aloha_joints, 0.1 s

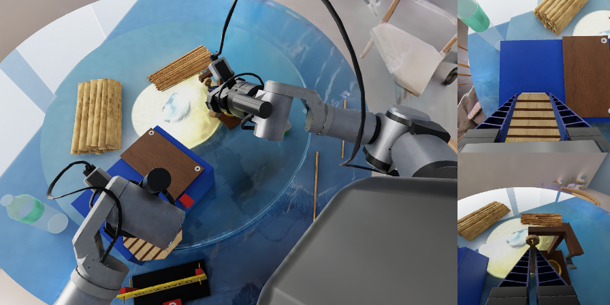R joints -27 -51 21 -105 -12 55 -39, 566 -336 164, 87 -12 -49, -13 -99 2, 10. L joints -71 33 -55 -100 42 95 14, 465 46 152, 49 3 -87, 5 -100 0, 70. Camera 161 37 825, 31 -34 -89, -74 -67 0
[-1.234, 0.578, -0.953, -1.738, 0.741, 1.662, 0.252, 0.68, -0.477, -0.895, 0.363, -1.827, -0.206, 0.963, -0.678, 0.10]

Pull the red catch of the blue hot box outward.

[-1.294, 0.559, -1.016, -1.762, 0.771, 1.672, 0.163, 0.60, -0.467, -0.856, 0.365, -1.775, -0.134, 0.890, -0.663, 0.00]
